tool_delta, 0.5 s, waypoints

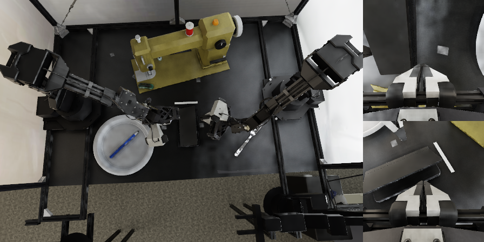R 81 852 217, -72 64 27, 37 2 93, 0. L -58 855 214, 38 92 12, -92 39 -8, 0. Camera 895, -1 97 23, 100 1 0

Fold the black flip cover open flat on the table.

R483477497522504480501 L516551446496496416515
